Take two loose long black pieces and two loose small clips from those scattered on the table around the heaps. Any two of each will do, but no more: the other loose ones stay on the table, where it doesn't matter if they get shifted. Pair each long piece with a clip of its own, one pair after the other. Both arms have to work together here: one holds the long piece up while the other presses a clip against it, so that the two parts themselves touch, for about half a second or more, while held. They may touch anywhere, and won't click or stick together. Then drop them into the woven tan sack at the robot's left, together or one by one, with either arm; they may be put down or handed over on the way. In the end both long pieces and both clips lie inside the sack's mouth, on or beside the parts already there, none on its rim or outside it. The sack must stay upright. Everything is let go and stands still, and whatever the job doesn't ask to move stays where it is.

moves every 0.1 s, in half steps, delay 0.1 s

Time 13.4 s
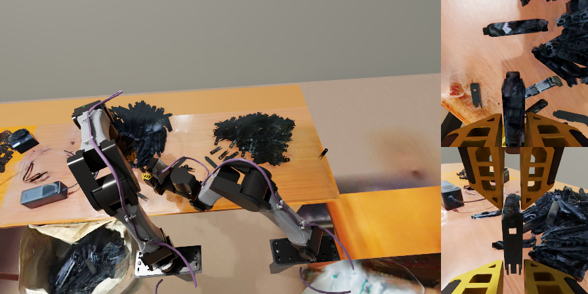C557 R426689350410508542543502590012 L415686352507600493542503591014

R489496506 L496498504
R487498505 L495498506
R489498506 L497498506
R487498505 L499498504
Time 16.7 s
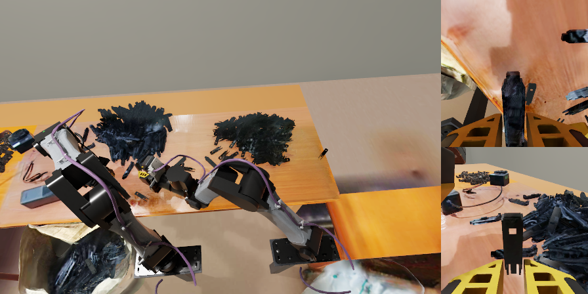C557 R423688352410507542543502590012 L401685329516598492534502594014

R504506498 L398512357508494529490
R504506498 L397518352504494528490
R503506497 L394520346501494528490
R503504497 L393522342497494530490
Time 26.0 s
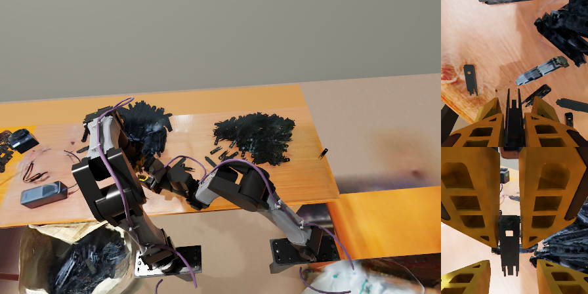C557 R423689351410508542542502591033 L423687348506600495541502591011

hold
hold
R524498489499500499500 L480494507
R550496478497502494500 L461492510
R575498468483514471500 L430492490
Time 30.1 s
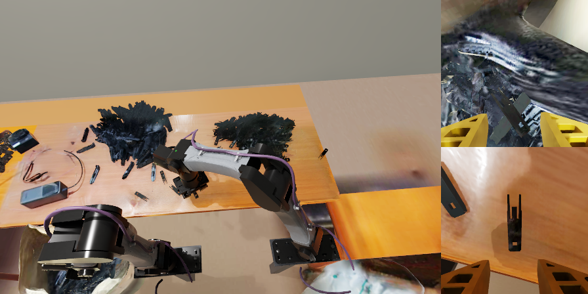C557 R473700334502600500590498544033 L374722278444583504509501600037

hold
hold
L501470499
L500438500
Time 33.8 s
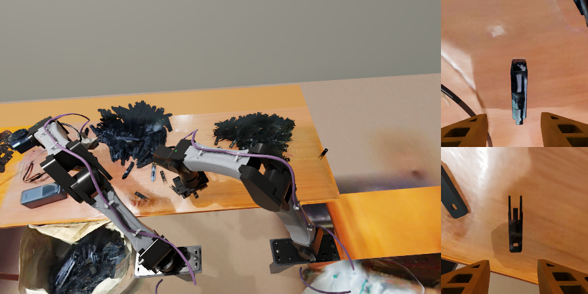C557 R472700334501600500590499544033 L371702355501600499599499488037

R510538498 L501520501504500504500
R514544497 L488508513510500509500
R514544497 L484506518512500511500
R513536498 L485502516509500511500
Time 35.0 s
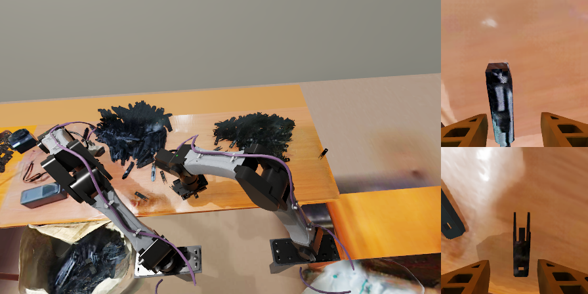C557 R471706335499600501589500545033 L373710353503600496599497488037

R520516493497502494500 L485492513507500510500
R515512495 L489492512507500507500
R508504500 L493490507506500505500
L496490504
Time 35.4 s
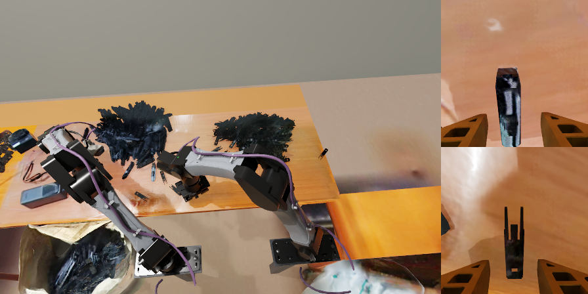C557 R473708334501600500589499545033 L372710354501600499599499488037

L499490501
L500492500
L501492499
L503494497
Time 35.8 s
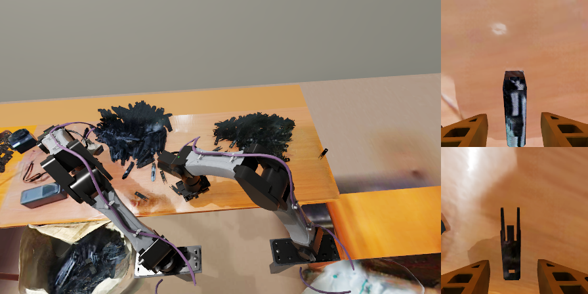C557 R474708334502600500590499544033 L371709355499600500599501488037

L503496497
L503498497
L503498497
L504500496
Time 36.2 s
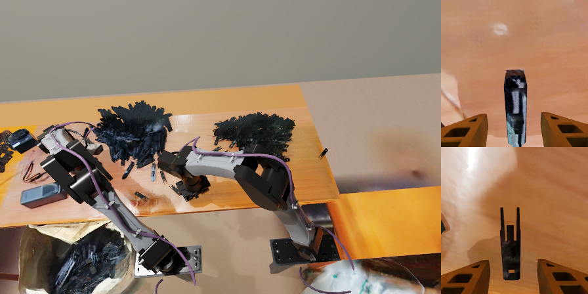C557 R474708334502600500590498544033 L371709355498600501599502488037

L504500498
L503500497
L503500497
L503500497
L503500497
L503500497
L503500497
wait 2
R499498499500500500466 L501500499499500499463
R499498499500500500466 L501500499499500499463
R499498499500500500486 L500500500499500499484
R497498500500500500489 L499500501500500500487
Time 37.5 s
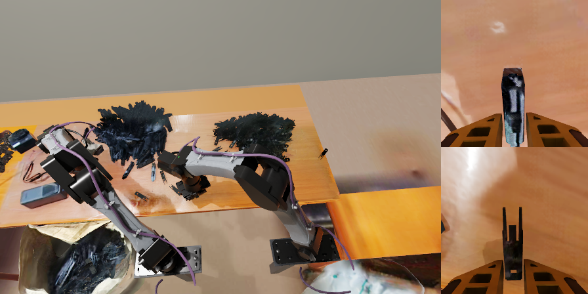C557 R474708334502600500590498544012 L371709354499600500599501488014

R499498499500500500489 L499500501500500500487
R499498499500500500489 L499500501500500500487
hold
L497500503
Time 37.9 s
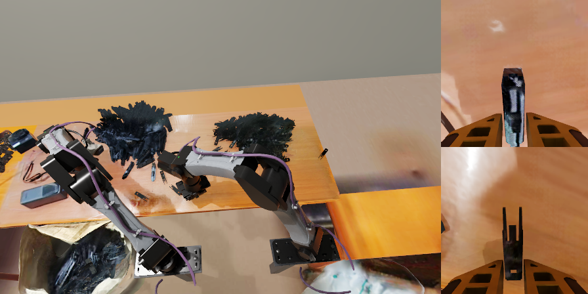C557 R474708334502600500590498544012 L372709354500600499599500488014

L497500503
L497502503
R499480501 L499482501
R499462501 L499462501
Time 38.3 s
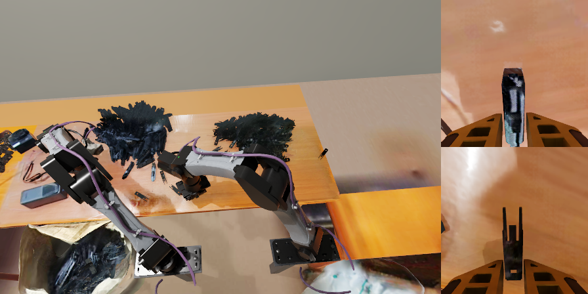C557 R474708334502600500590498544012 L371708354499600500599501488014

R493436505513494507490 L507436501500482500490
R490416505523488513490 L517418499497466500490
R475404512544478526490 L551410495496436499490
R457398520562468535490 L579402497494414497490
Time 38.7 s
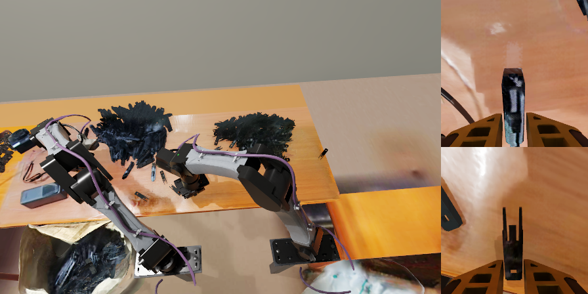C557 R472702335498600504589500545012 L371700355499600500600501496014

R431422534574462546490 L610420495493398499490
R406444549582460553490 L626446493491390498490
R391462563582462562490 L634478487490384493490
R377462569584462569490 L631492487490380491490
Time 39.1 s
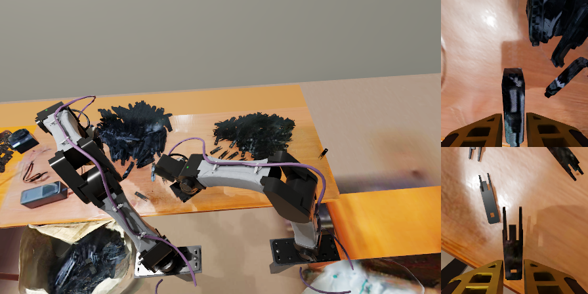C557 R466695335477594527579502561012 L387687356499600499593501537014

R366448570583462578490 L616498489493384493490
R354428567582462588490 L606494494494390495490
R350418563579462594490 L583494498498410496490
R353426560576462597490 L565496500498426496490
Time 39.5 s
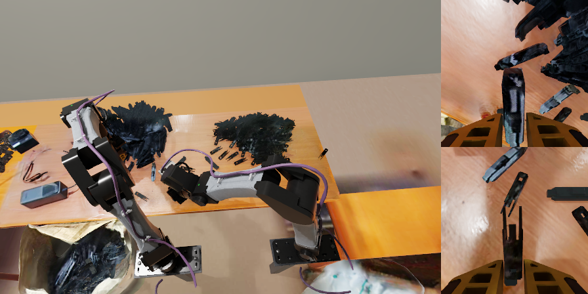C557 R452697341446572544566503575012 L406685355503600494565503576014

R368442550568462592490 L539502495498448496490
R383444539561462591490 L521506495500466497490
R407432534552468583490 L511508494500480497490
R425414523546472574490 L510506495501488499490
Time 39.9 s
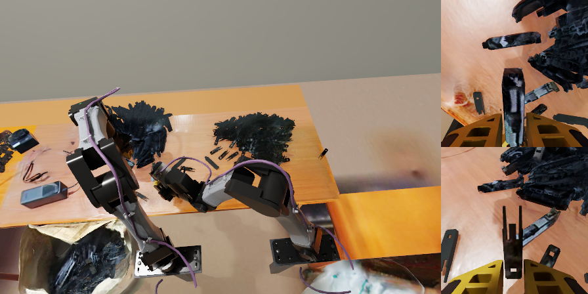C557 R435700347422541547553504585012 L412684355505600494546503589014

R443394512538480559490 L507504498501492499490
R458390508532486548490 L507504498501492499490
R475412504524492536490 L504504501
R485438505518496525490 L503504503
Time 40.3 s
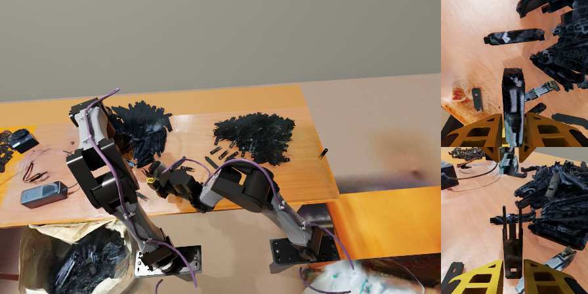C557 R428695349412519543545505589012 L413685354506600494542503591014

R489452506515496519490 L502502504
R490458505515498516490 L497500506
R492464506513498515490 L499500504
R496474504510500512490
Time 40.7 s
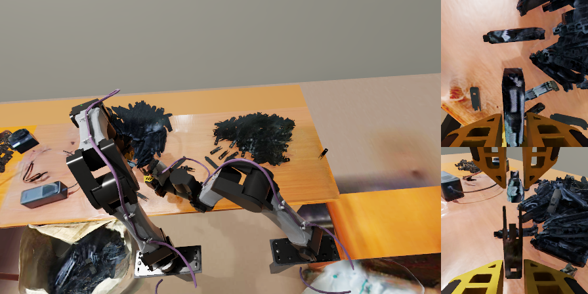C557 R427691349410513542543504590012 L413685354506600494541503591014

R497484503506500508490
R500490503503500506490
R499494501
hold
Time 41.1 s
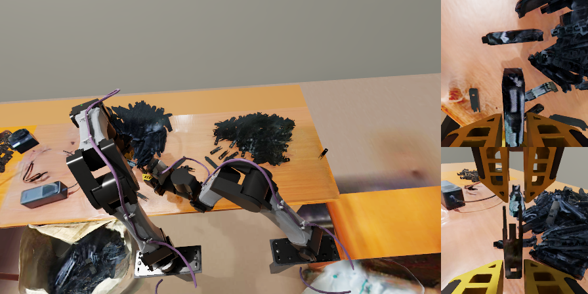C557 R427688350410508542543502590012 L413685354506600495541502591014

hold
R501504499
R501504499
R501504499
R501504499
R501504499
R501504499
R501504499
R501504499
R501504499
R501504499
R501504499
hold
R497504500 L504500496
R496504502 L508500491
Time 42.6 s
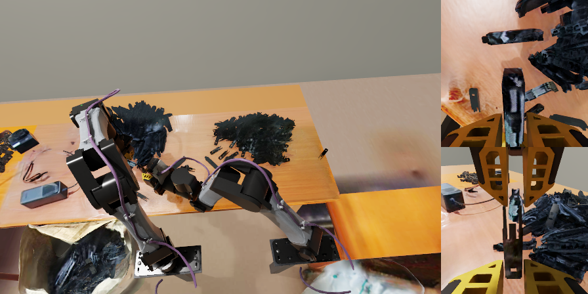C557 R426688350410507542543502590012 L413685354506600495541502591014

R492504503 L514498488
R490504505 L512498490
R487504505 L507498495
R486506506
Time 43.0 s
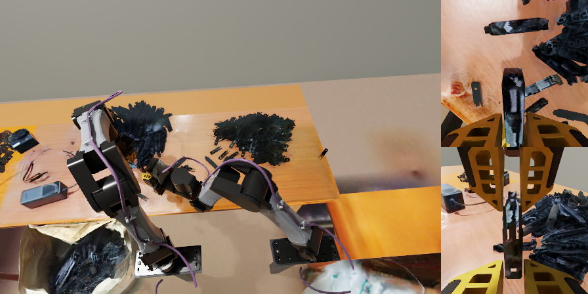C557 R426687350410506542543502590012 L415685352506600494542503591014

R485506508 L497502503
R485508508 L497502503
R486508506
R487508505
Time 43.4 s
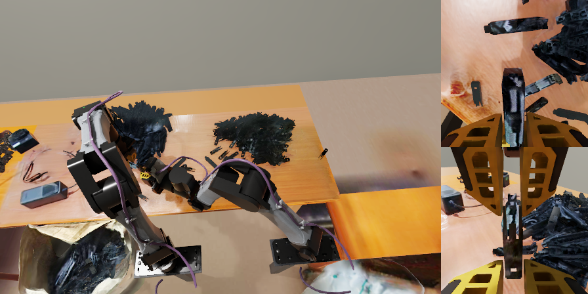C557 R424687351410506542543502590012 L415685352506600495542502591014

R490508505
R492508503
R494508503
R494508503
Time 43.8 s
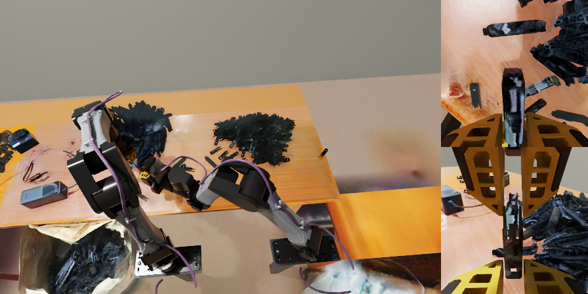C557 R424687351410506542543502590012 L415685353505600496541502591014

R494506503 L501502496
R496506502 L503502494
R497504500 L504502493
R500504500 L507502493
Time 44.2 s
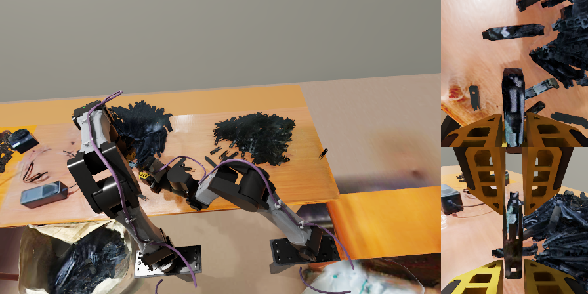C557 R423688351410506542543502590012 L414685353504600497541501591014

R500504500 L507500493
R500504500 L507500493
L507500493
L507500493
L507500493
L507500493
L507500493
L507500493
L505500494
L505500494
L505500494
L505500494
L487498499
L469496501
L440496483
L415502465
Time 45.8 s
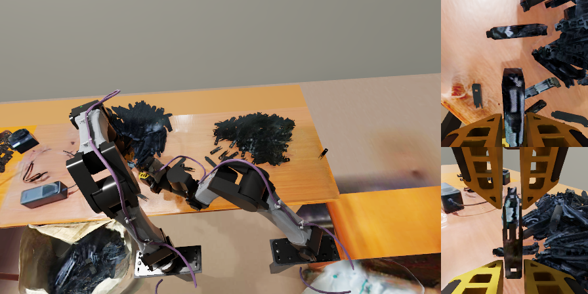C557 R423689351409508542542502591012 L413684352507600495540502592014

R501494499 L399508427503502506490
R501488499 L391512406508500512490
R500486500 L399516383509500517490
R500486500 L400506378514498523490
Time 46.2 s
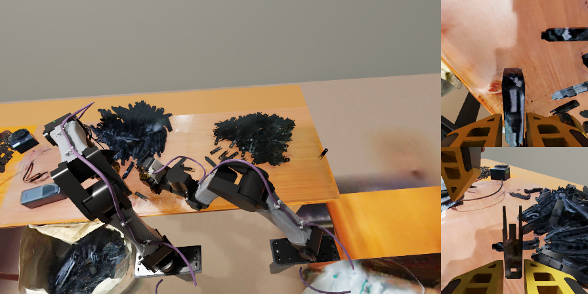C557 R423690351410510542542502591012 L405685335516598489534505594014

R500486500 L393500380517498532490
R501486499 L384504380516498536490
R500486500 L381510375513500536490
R500488500 L380514371509500538490
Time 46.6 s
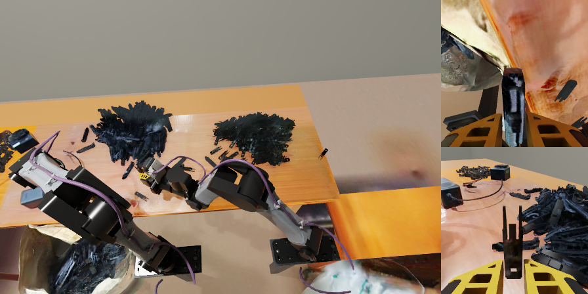C557 R423690351410510542542502591012 L398686311519598495524500597014

R500488500 L378516364504500537490
R501490499 L376516357500502538490
R501492499 L379544362497502538490
R501494499 L381576366493502537490
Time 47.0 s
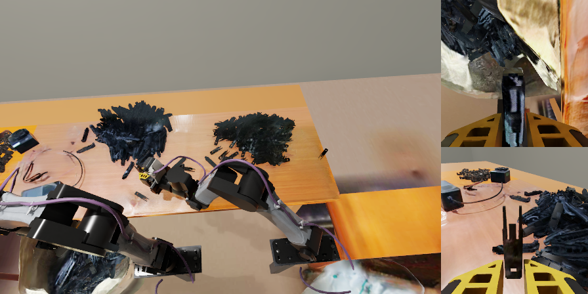C557 R423689351409508542542502591012 L389687289516599502513496599014

L397624400492502533490
L408660426489500530490
L414662454489502533490
L409650469487502537490
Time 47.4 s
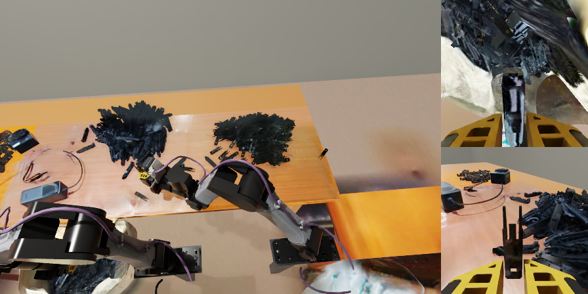C557 R423689351409507542542502591012 L386704277517598505508494599014

L407616472486504542490
L407592472486502542490
L412558471486502539490
L420536472487502535490
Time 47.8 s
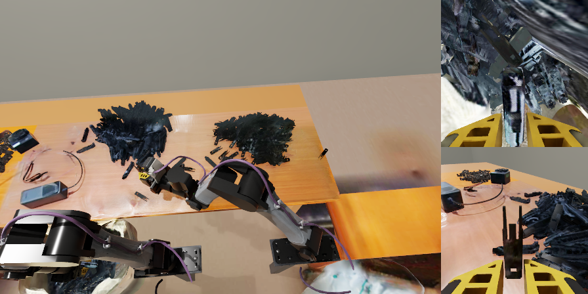C557 R423689351409507542542502591012 L384721276514599505508494599014

L429522473486502530490
L438518473487502526490
R500496500 L442518474488502525490
R500496500 L442518474487502523490
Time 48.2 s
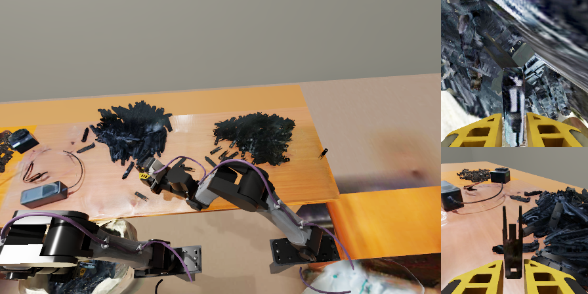C557 R423689351409508542542502591012 L381723276510599504509495599014

R500496500 L445516477490502523490
R500496500 L450510481491502522490
R499496501 L454504488494502522490
R499496501 L463500493496502516490
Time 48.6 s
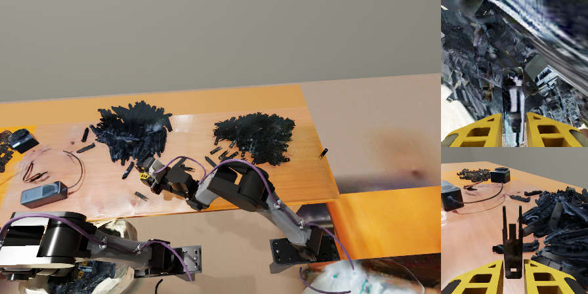C557 R423689351409508542542502591012 L378725273507600500509499600014

R500496500 L473500497499500513490
R500496500 L482500499500500508490
R500496500 L489500500
R500496500 L496500502
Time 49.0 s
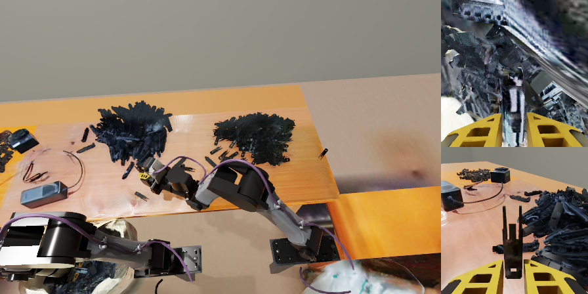C557 R423689351409508542542502591012 L374725273501600499510501599014

R500496500
hold
R500496500
hold
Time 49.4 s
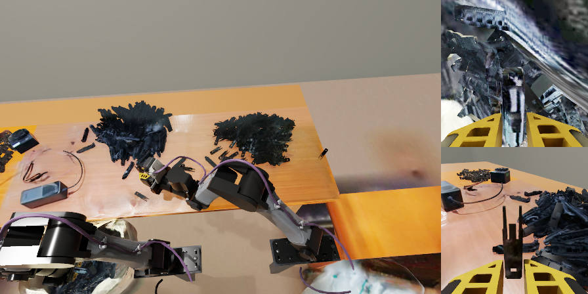C557 R423689351409508542542502591012 L374725273500600499510502599014

hold
hold
hold
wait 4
L503500500500500497527
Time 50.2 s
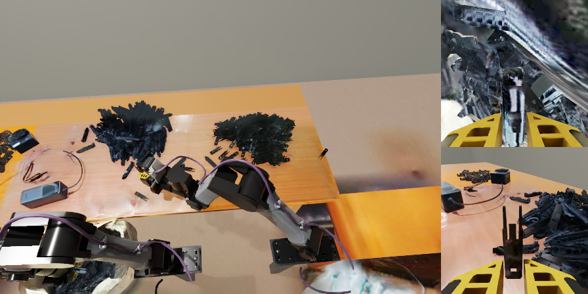C557 R423689351409507542542502591012 L374725273500600499510502599014

L503500500499500499527
L503500500499500499521
hold
hold
